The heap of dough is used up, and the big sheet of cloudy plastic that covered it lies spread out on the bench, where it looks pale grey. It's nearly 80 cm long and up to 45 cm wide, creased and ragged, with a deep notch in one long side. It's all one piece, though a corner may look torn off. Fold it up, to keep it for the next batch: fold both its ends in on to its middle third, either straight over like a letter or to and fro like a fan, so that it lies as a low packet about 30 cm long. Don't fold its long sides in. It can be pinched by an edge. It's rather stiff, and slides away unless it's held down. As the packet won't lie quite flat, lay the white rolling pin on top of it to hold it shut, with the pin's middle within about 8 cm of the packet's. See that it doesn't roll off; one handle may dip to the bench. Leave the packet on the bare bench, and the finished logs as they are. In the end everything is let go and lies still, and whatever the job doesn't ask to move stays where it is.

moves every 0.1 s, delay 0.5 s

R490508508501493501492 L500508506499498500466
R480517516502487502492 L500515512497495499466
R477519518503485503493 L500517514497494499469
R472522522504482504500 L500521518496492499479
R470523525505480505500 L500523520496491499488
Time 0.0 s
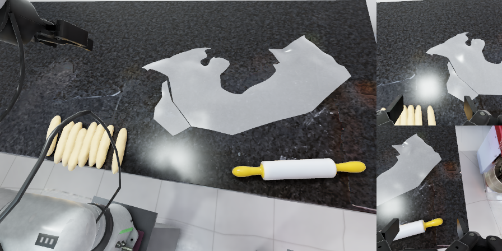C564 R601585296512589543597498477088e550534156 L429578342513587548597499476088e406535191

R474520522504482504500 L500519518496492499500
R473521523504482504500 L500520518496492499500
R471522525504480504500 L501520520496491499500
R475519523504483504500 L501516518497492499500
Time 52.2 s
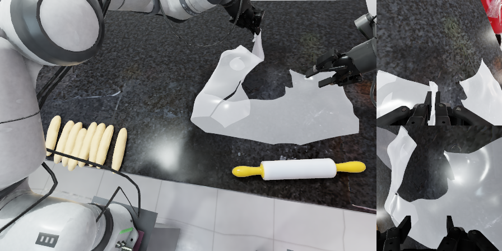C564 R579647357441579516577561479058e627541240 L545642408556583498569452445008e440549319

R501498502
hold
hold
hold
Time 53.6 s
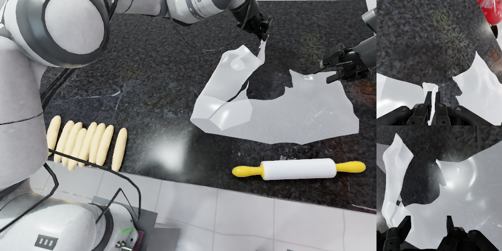C564 R585645359446582518579557477058e625538240 L550644402555583494564453439008e443549319

R538512505494495483500 L522529498503509505491
R538512504494495483500 L520529499503508506491
R539511505494495483500 L518529501503506507491
R539511505493496483500 L517528502503506507491
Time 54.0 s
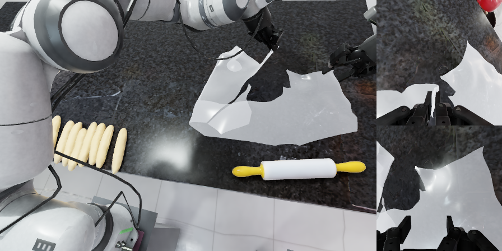C564 R596648361460591513588542479058e621536245 L559650393552585491557458430008e448553319

R537510504494496483500 L515525504503504506491
R533510504494496485500 L513522506503502505491
R528509503494497487500e496507514 L511519507503501505491
R521507501495497490500e499507511 L508514507502500504491
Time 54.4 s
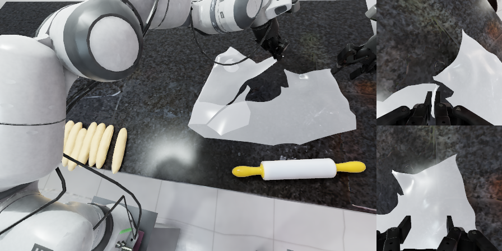C564 R605651363473596509594529481058e618536249 L564658389546588487552461424008e453559319

R519507501496498492500 L507511507502499503491
R517508501496498493500 L507509507501498503491
R516510502496498493500 L506509507501498503491
R515510502496498493500 L506510506501498503491
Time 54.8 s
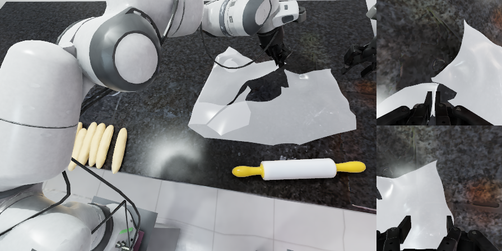C564 R614653364484599506597517483058e616536252 L566663388541590486550465420008e458564318

R515510503496498493500 L507510506502498503491
R515510503496498494500 L507511505502498503491
R513510502496498494500 L507509505501498503491
R510509502496498496500 L506507505501498503491
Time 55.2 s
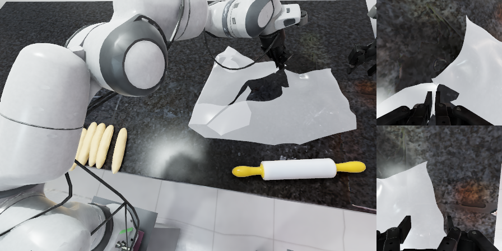C564 R619653365492600504598508484058e615536254 L567666388538591486549467419008e460567318

R508509501497499497500 L505506506501497502491
R506509501497499497500 L505505506501497502491
R506509501497499497500 L505505506501497502491
R506509501497499497500 L505505505501498502491
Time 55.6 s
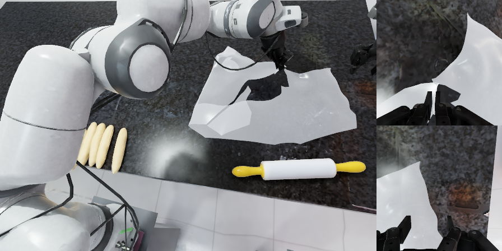C564 R621653365496600503599504485058e614537255 L567668388537592486549468419008e461568318

R504508502497499498500 L505504504
R502506502 L504503503
R501503502 L502501503
L500500502
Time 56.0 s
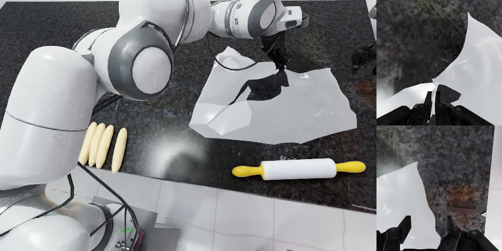C564 R623654365498600502599502485058e614537255 L567669388536592486549468419008e462569318

hold
hold
hold
hold
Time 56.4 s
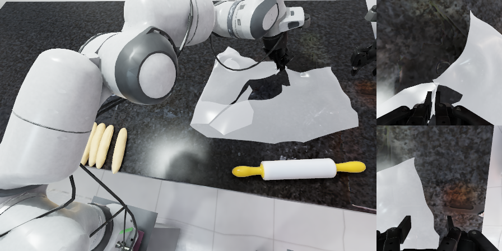C564 R624656365500600499599500486058e614538257 L569670389535593487551470419008e463572317

hold
hold
hold
hold
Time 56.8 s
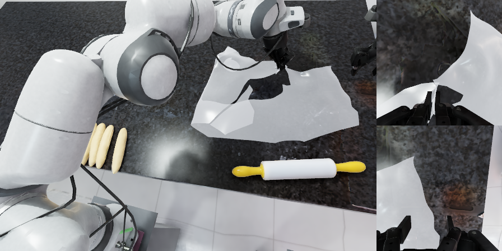C564 R624656366500600499599500486058e614539258 L569670390535593487551470420008e464572317

hold
L499499499500500500540
L499499499500500500540
L499499499500500500540
L499499499500500500530
L499499499500500500521
L499499499500500500512
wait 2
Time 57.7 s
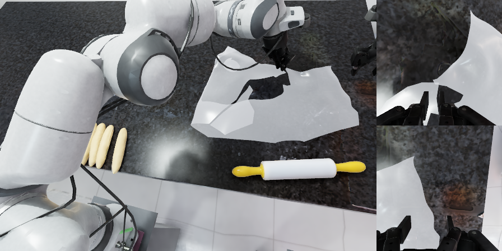C564 R624656366500600499599500486058e614539258 L569670390535593487551470420024e464572317

hold
hold
hold
hold
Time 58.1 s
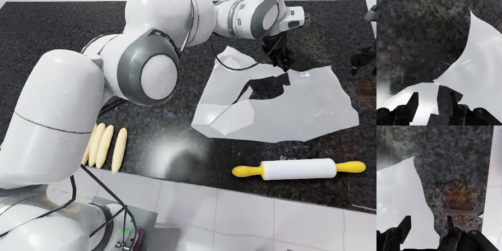C564 R624656366500600499599500486058e614539258 L569670390535593487551470420050e464572317

hold
hold
hold
hold
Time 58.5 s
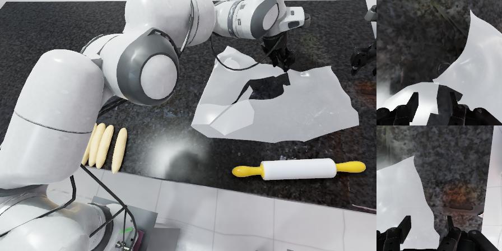C564 R624656366500600499599499486058e614539258 L569670389535593487551470420050e464572317

L498486498
L495472495
L494471495
R501507503 L489465491
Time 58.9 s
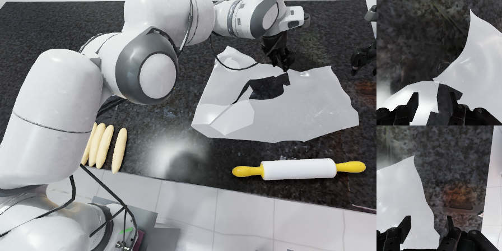C564 R624656366501600499599499486058e614538258 L568670389535593487551470420050e463571317

R501514506501499501500 L484463488
R501520509 L474468482498495500500
R502526512501498501500 L465473479496490500500
R503524513 L469482481496490500500
R504523517 L464490479496489500500
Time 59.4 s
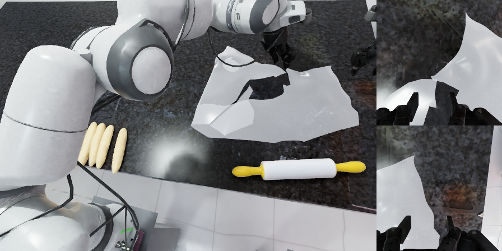C564 R624656365501600499599499486058e614538258 L568665389535593488551470419050e462568317

R504522519502497499500 L462495478496487500500
R504521520502497499500 L461497477495486500500
R504522520502497499500 L458497476495485500500
R505522519502497499500 L457495477495484500500
